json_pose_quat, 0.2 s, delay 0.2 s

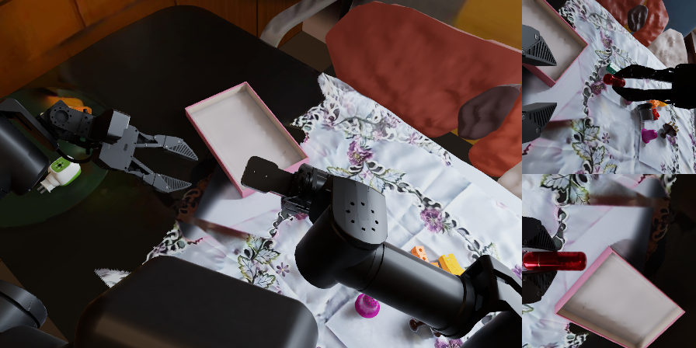R 470 27 118, 39 32 -86, 91 -2 41, 22. L 421 226 170, 33 -71 -63, -92 -11 -37, 46. Camera 25 -70 876, 52 19 -83, 34 -94 0
{"right": {"position": [0.470, 0.027, 0.118], "rotation": [0.034, 0.665, 0.699, 0.259], "gripper": 0.022}, "left": {"position": [0.421, 0.226, 0.170], "rotation": [0.136, 0.620, -0.654, 0.411], "gripper": 0.046}}

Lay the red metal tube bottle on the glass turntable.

{"right": {"position": [0.449, 0.070, 0.121], "rotation": [0.028, 0.678, 0.678, 0.283], "gripper": 0.000}, "left": {"position": [0.434, 0.163, 0.166], "rotation": [0.141, 0.550, -0.719, 0.402]}}
